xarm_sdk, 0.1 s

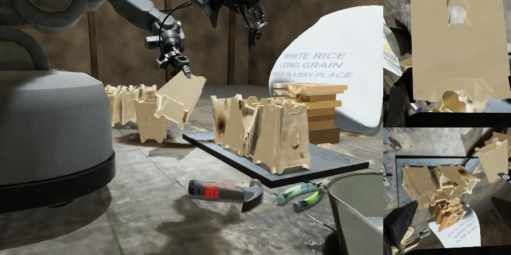R 259 -273 340, 36 62 -69, -36 78 51, 99. L 331 120 207, 0 -71 -70, 10 70 -71, 78. Camera -80 -835 298, 40 89 -21, 91 -41 0
right.set_servo_cartesian([258.9, -273.4, 339.5, 143.7, 30.6, -175.6])
right.set_gripper_position(828)
left.set_servo_cartesian([331.3, 120.4, 207.1, -134.6, 4.0, 175.9])
left.set_gripper_position(656)

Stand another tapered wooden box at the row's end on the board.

right.set_servo_cartesian([258.9, -273.5, 339.4, 143.7, 30.5, -175.6])
right.set_gripper_position(832)
left.set_servo_cartesian([342.6, 137.0, 206.8, -135.6, 10.4, 169.2])
left.set_gripper_position(314)
